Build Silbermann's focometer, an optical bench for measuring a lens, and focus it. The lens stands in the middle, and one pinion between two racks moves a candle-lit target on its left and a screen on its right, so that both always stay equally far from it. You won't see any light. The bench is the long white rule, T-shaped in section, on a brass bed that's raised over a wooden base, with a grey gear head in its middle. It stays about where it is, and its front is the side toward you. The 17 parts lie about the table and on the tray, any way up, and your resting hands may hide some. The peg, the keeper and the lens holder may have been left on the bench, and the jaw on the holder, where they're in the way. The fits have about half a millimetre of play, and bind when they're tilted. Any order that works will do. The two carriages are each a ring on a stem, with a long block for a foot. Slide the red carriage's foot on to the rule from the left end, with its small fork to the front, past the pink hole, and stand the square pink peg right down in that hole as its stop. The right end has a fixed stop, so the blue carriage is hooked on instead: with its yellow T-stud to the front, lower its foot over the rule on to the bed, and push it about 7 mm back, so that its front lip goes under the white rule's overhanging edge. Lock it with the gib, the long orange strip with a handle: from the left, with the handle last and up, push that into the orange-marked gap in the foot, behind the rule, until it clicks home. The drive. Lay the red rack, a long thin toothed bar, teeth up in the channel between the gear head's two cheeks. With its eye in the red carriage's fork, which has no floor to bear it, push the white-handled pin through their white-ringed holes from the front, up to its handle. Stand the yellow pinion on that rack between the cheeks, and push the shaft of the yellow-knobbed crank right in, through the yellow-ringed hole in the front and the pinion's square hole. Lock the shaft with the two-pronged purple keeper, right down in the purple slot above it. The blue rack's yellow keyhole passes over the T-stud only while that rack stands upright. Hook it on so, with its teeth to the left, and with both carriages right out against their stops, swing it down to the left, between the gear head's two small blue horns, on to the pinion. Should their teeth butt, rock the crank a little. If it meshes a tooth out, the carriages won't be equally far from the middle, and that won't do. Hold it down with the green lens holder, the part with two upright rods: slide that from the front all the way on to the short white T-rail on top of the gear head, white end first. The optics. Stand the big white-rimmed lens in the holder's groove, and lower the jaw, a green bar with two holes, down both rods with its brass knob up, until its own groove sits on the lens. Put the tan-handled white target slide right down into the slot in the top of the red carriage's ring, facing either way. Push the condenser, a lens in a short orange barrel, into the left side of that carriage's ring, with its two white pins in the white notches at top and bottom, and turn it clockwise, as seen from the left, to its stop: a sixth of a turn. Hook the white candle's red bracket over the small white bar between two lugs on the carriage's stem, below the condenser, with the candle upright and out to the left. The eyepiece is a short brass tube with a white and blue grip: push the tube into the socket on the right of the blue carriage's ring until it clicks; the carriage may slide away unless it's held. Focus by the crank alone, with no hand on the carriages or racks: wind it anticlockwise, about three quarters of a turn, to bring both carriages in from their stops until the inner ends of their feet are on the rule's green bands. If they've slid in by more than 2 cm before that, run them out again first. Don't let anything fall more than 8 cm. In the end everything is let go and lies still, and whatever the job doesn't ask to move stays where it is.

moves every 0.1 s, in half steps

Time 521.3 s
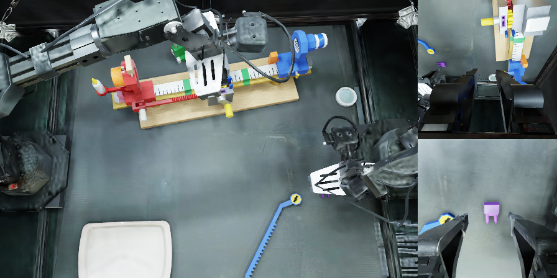C575 R568707282498599515599500513049 L503653324538592505492498600020

R513512485492502498500
R513512485494502496500
R510510491
R508510494
R506510496
